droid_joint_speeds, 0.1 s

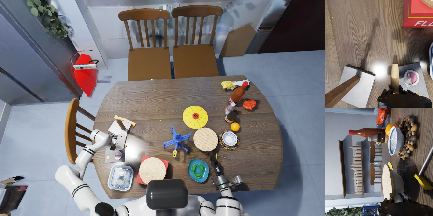R joints -18 110 -117 -32 7 -74 105, 285 -311 66, 97 20 -11, -11 -3 -99, 18. L joints -41 -79 118 74 115 78 -105, 386 292 86, 12 -2 -99, -96 25 -13, 19. Camera 71 -10 1302, 42 -1 -91, -5 -100 -2

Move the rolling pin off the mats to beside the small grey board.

[0.00, 0.00, 0.00, 0.00, 0.00, 0.00, 0.00, 0.72, -0.12, -0.18, 0.00, -0.88, -0.01, -0.28, 0.44, 0.90]
